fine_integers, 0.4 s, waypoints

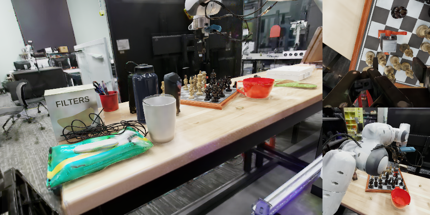R 723 -178 189, 0 0 -100, -61 80 0, 55. Camera -75 581 259, 82 -47 -31, -52 -85 -8
72272,-17803,18873,10025,-29731,16,5474

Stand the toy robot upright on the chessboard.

done
